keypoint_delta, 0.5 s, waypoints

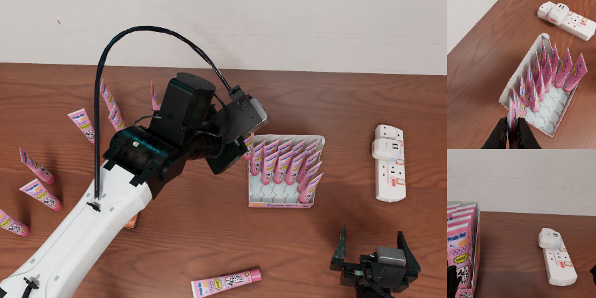R 270 682 157, 16 6 99, 98 -15 -15, 96. L 33 588 320, 63 65 42, 48 10 -87, 6. Camera 878, 0 90 44, 100 0 0

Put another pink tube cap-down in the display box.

R500500500500499500500499500 L509515494499501497505503487
